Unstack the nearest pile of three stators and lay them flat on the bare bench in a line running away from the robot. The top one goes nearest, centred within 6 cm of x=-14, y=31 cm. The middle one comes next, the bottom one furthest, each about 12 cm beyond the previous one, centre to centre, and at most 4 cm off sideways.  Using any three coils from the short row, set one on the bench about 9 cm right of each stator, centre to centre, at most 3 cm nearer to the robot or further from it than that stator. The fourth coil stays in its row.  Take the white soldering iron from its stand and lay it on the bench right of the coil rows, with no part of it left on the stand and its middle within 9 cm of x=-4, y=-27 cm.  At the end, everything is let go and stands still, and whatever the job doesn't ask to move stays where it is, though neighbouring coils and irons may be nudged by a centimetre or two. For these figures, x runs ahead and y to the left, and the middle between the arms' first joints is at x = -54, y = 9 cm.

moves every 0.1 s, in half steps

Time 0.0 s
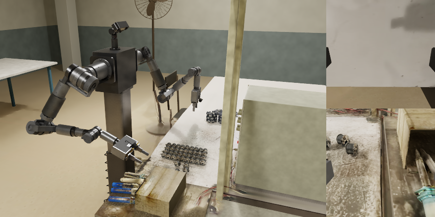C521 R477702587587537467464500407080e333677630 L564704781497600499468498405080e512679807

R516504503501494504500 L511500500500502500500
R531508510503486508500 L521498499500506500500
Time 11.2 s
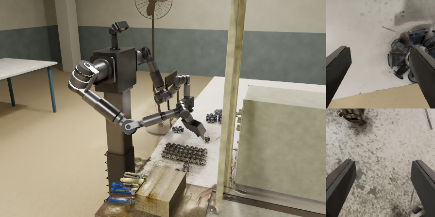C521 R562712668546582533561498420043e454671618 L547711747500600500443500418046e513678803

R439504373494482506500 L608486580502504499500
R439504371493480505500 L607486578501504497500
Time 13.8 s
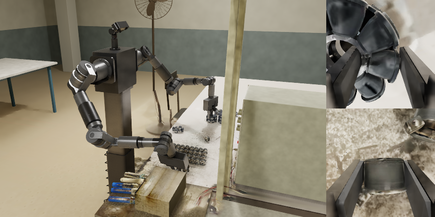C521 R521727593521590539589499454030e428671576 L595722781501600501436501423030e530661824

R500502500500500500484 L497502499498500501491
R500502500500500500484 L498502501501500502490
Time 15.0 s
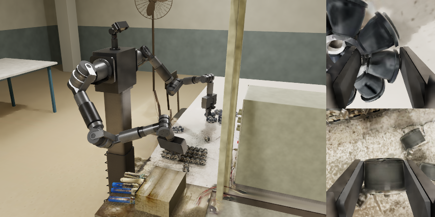C521 R521712610524590536583500445029e429672579 L589714772500600501436500423030e531661819

R500502636499516498490 L457500422
R499504639502516499490 L454502421499492498490
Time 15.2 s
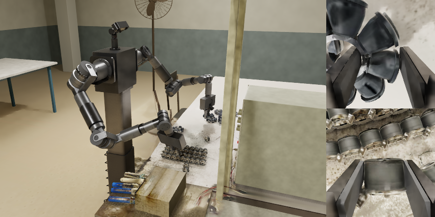C521 R522712623527590534579499439029e430676585 L585714764500600501437501422030e530663814

R499502639502516499490 L451504422499482498490
R499502639502516499490 L448506421498480501490
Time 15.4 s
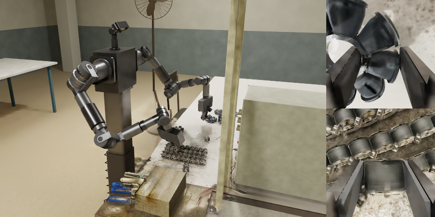C521 R522713637530590532574499433029e431680593 L580715756501600501444501417030e527666809

R498502641502516499490 L448504421499478503490
R497502639500516500490e518526598 L448504421498478501490
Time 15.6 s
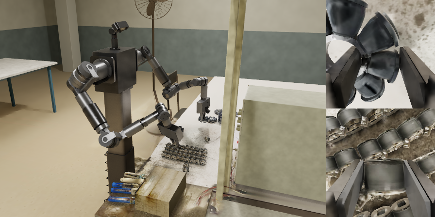C521 R522713651532590529569499427029e433682602 L575715749501600501452501412030e525668802

R498500641502516499490e519522606 L448504421498480501490
R499498645502516499490 L447506424498480501490
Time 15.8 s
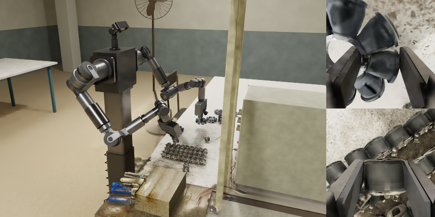C521 R522714665534590527563499422029e435684612 L569716741501600501459501409030e522669796

R499498643502516499490 L448504421498478501490
R499496643502516499490 L449504423498478501490
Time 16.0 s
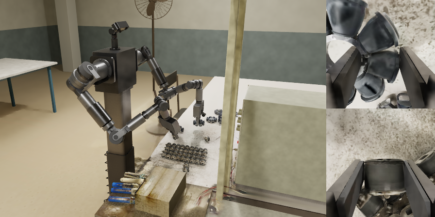C521 R523714679536590524557499418029e437685623 L564716733501600501468501405030e519670790

R496500642502516499490 L449506423498480501490
R497500644502516499490 L459522438500484500490
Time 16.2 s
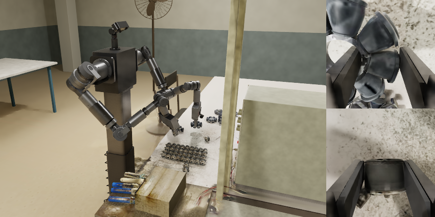C521 R523714693538590522551499414029e438684634 L560717725501600500475501403030e516671784

R495500644500516500490 L468538454500488500490
R495526621502512499490 L479542476e497504503
